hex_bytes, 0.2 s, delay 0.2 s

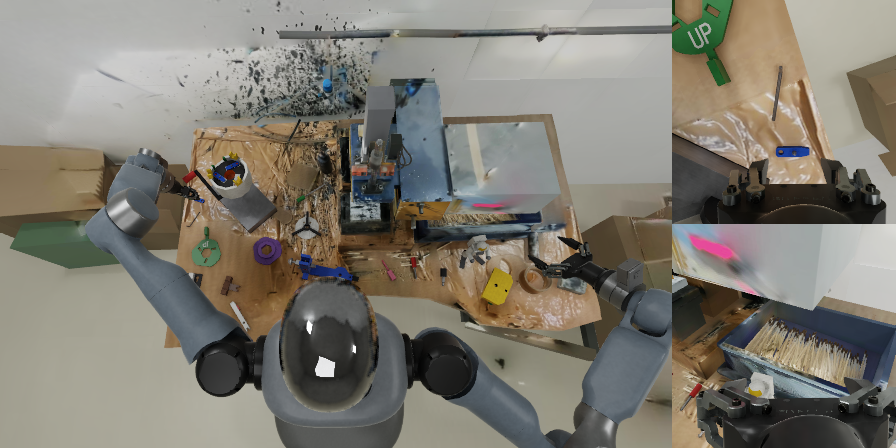R 554 1000 316, -41 60 69, 87 2 50, 103. L -534 1225 578, 7 98 19, -95 1 30, 58. Camera 1283, -1 93 36, 100 1 0

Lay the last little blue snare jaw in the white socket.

8008008008008008000007EF7F183680B7CE7E16BE
